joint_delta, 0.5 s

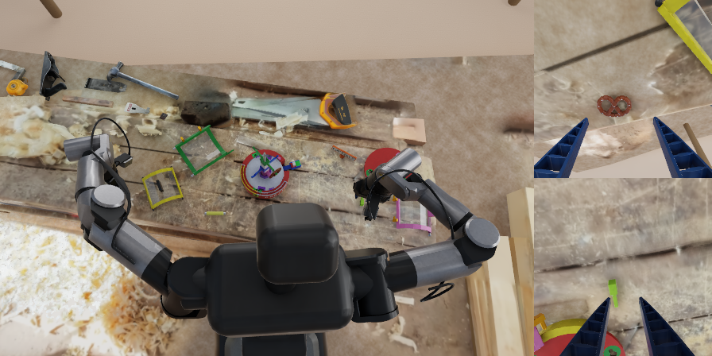R joints -25 -88 30 -116 92 -78 -37, 279 -330 69, -7 10 -99, 31 95 7, 34. L joints -77 72 -103 -43 -66 -76 -45, 333 562 58, -22 13 -97, -49 -87 0, 76. Camera -14 33 1271, 30 -2 -95, -5 -100 1

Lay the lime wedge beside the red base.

R408508595540500470446499 L500500500500500500500501
